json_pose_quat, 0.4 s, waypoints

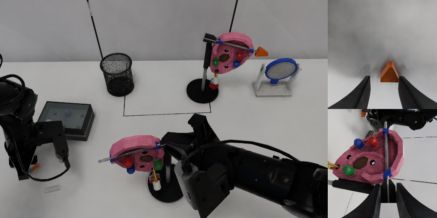R 253 -9 206, 53 78 -33, 23 24 94, 19. L 320 341 23, -8 27 -96, -94 -33 -2, 37. Camera 2 0 623, 62 0 -78, -1 -100 -1
{"right": {"position": [0.253, -0.009, 0.206], "rotation": [0.158, 0.260, 0.773, 0.557], "gripper": 0.019}, "left": {"position": [0.320, 0.341, 0.023], "rotation": [0.090, -0.809, 0.570, 0.112], "gripper": 0.037}}

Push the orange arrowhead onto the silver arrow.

{"right": {"gripper": 0.000}, "left": {"position": [0.314, 0.340, 0.017], "rotation": [0.085, -0.805, 0.575, 0.117], "gripper": 0.036}}
